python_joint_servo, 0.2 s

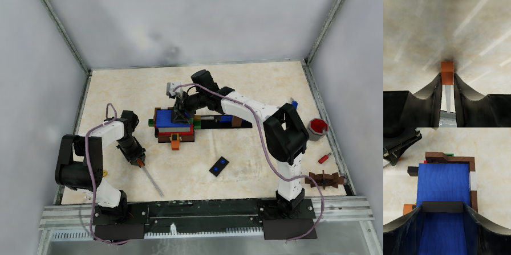R joints 40 112 87 -14 -42 -31, 339 98 162, 3 89 -45, 100 -3 2, 50. L joints -8 90 46 -47 2 -43, 205 250 13, -1 -3 -100, 57 -82 2, 14. Camera -194 7 963, 51 2 -86, -2 -100 -4
right.servo_j([0.691, 1.953, 1.516, -0.247, -0.725, -0.535])
right.gripper.move(0.050)
left.servo_j([-0.141, 1.575, 0.805, -0.818, 0.031, -0.744])
left.gripper.move(0.014)

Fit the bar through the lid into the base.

right.servo_j([0.705, 1.939, 1.511, -0.259, -0.663, -0.514])
right.gripper.move(0.010)
left.servo_j([-0.142, 1.557, 0.833, -0.852, 0.008, -0.759])
left.gripper.move(0.000)
